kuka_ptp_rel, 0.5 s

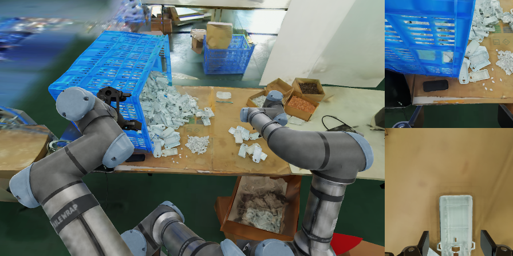R joints -88 -126 -86 -58 90 70, 684 -357 43, 0 0 -100, -93 -37 0, 64. L joints -43 -53 -111 -87 70 42, 369 313 423, 47 0 -88, 1 -100 1, 88. Camera -61 47 982, 63 1 -78, 5 -100 2

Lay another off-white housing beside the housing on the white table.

R: PTP_REL {A1 0.03, A2 -0.29, A3 -0.10, A4 0.39, A5 0.00, A6 0.03}
R: GRIP(59.9)
